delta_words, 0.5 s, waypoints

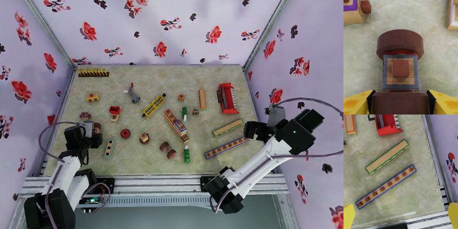R 361 632 279, 9 85 52, 99 0 -17, 93. L -384 879 355, -2 73 68, 100 0 3, 51. Camera 912, 2 88 48, 100 -2 0

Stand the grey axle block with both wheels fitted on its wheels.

R down 1 tipright 1 L down 1 away 3 tipaway 1 close 42
